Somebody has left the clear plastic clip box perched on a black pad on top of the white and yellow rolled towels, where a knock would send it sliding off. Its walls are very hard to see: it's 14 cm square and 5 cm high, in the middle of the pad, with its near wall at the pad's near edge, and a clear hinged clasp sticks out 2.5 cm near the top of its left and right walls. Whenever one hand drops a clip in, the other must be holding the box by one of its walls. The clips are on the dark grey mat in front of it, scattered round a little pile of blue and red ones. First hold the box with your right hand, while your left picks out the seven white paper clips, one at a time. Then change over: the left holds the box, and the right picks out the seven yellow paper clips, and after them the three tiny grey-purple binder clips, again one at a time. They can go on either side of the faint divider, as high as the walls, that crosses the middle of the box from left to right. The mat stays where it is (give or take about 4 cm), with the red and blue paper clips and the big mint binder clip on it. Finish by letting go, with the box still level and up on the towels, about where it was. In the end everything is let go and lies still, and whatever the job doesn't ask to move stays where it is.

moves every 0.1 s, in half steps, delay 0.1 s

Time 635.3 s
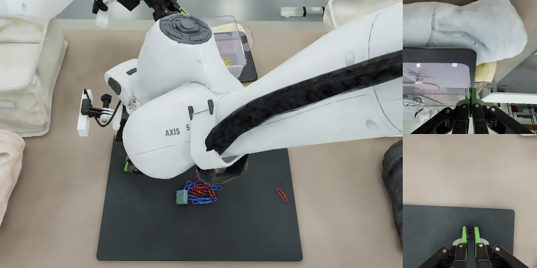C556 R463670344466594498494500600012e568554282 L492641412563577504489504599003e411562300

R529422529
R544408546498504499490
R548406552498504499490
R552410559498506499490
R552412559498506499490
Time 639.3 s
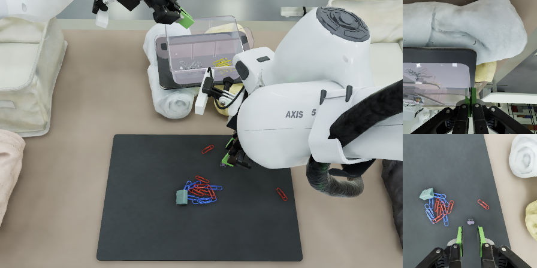C556 R510663345467594507522500598026e587540258 L492641412563577504489504599003e411562300

hold
hold
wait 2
R491518501
R481534503500498500500
R481542505
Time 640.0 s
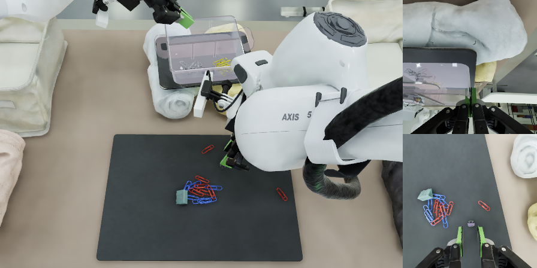C556 R509665345466594507521500598026e586541260 L492641412563577504489504599003e411562300

R487534506500496500500
R497516503
R499508502
hold
hold
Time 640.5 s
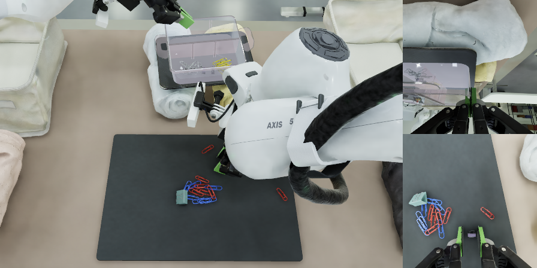C556 R507671345466594507520500598026e584542265 L492641412563577504489504599003e411562300

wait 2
R500502500500500500474
R500502500500500500474
R500500500500500500477
R500500500500500500487
R499486502500500500488
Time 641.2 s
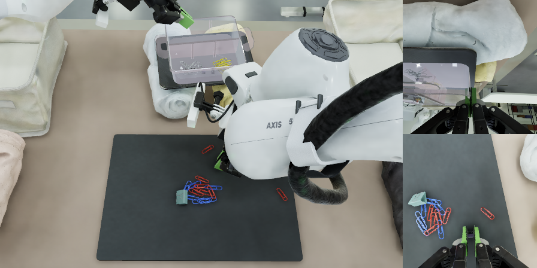C556 R507671346466594507520500598012e584542265 L492641412563577504489504599003e411562300

R499472504500500500488
R496438516498498499488
R496416526499494497490
R490402548499490497490
R485402559499488497490
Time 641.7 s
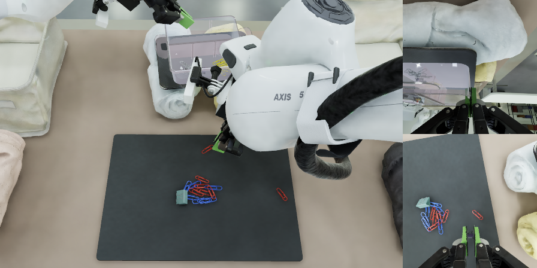C556 R505658350466594506516500599012e585541263 L492641412563577504489504599003e411562300

R480406572498486499490
R480408576498486499490
R480418578498486499490
R480422578499486497490
R481440570499488497490
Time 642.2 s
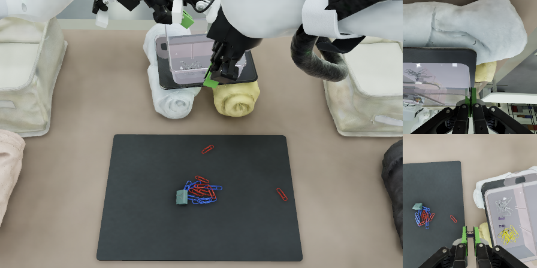C556 R500634369465594502504499600012e585544270 L492641412563577504489504599003e411562300

R485458561499492497490
R487484544498494499490
R490498535
R495524528499496497490
R495542524501494498490
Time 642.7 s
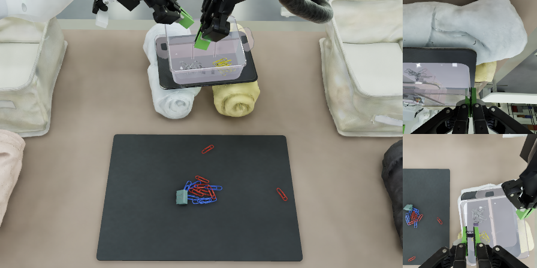C556 R496628383466594499497500600012e581550283 L492641412563577504489504599003e411562300

R495560517
R497566512500496500490
R501550503
R500530500
R501506498
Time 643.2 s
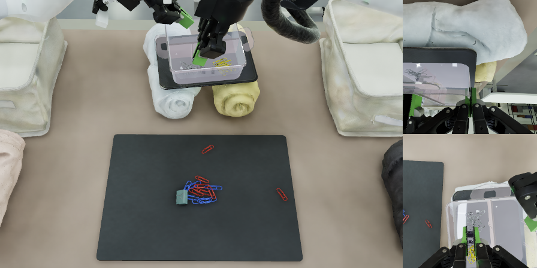C556 R495641386466594497494501600012e580554288 L492641412563577504489504599003e411562300

R501500498
hold
hold
R503486499501500498514
R503472497501500498512
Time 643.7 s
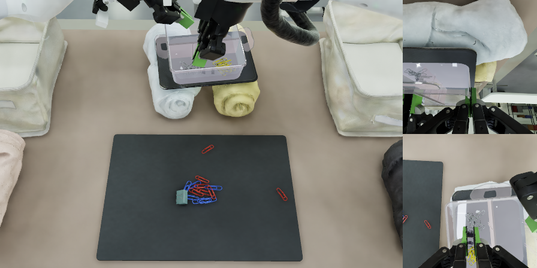C556 R495642386466594497494501600012e580553288 L492641412563577504489504599003e411562300

R507438488501500498512
R513418479
R526422456
R534442441
R537472433
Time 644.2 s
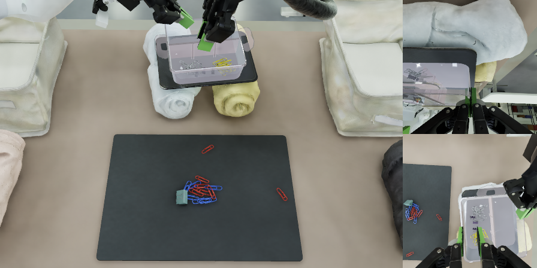C556 R500624378466594498494500600024e583548279 L492641412563577504489504599003e411562300

R537482435
R527494453
R518498471
R506502490
R503502497
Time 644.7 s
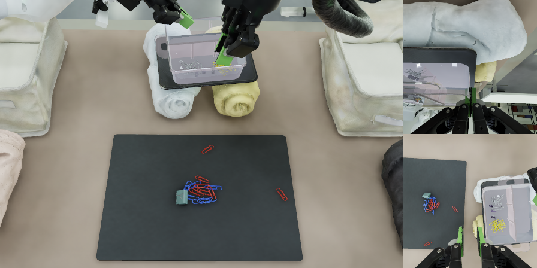C556 R505622368466594498494500600024e587542267 L492641412563577504489504599003e411562300

hold
hold
hold
L500486500500500500525
L500474500500500500525
L494444498500500500524
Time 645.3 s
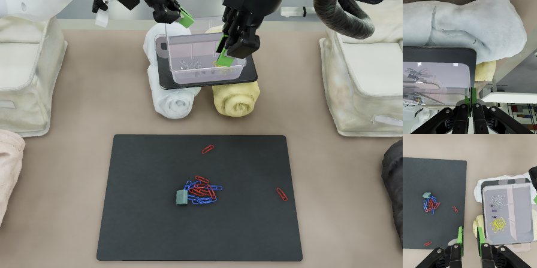C556 R505622368466594498494500600024e587542267 L492639412563577505488504599012e410561299

L488430497500500500515
L478438496497500501507
L474458494
L460478493
L451480489
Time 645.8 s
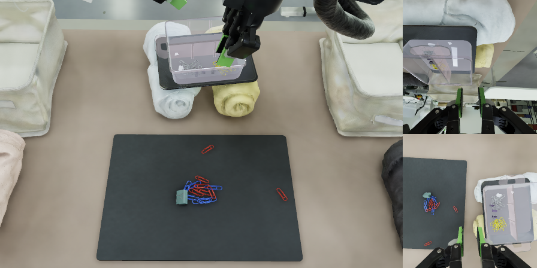C556 R506622368466594498494500600024e587542267 L487625411563578504488504599028e408557295

L455488489
L473496492
L493504497
hold
hold
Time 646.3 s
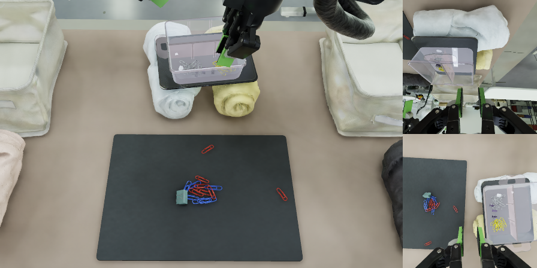C556 R506622368466594498494500600024e587542267 L480624409563578504488505599028e406554293

hold
hold
hold
hold
hold
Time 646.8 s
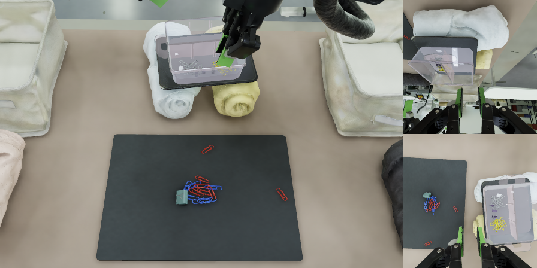C556 R506622368466594498494500600024e587542267 L480624409563578504488505599028e406554292

hold
hold
hold
hold
hold
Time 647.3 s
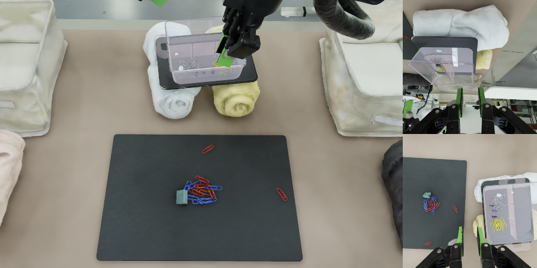C556 R506622368466594498494500600024e587542267 L480624409563578504488504599028e406554292

hold
hold
hold
hold
hold
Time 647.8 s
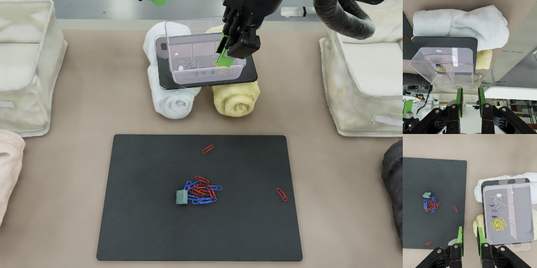C556 R506622368466594498494500600024e587542267 L480624409563578504488504599028e406554292

done
